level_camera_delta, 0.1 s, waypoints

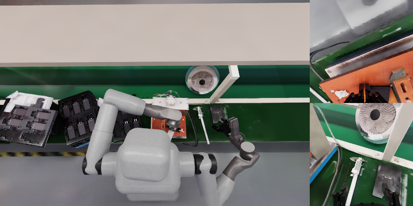R 403 1053 270, -32 57 76, 93 1 38, 70. L 114 1083 223, 4 100 -2, -91 4 41, 2. Camera 1206, -1 93 36, 100 1 0

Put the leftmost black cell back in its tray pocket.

L503489501499499499504
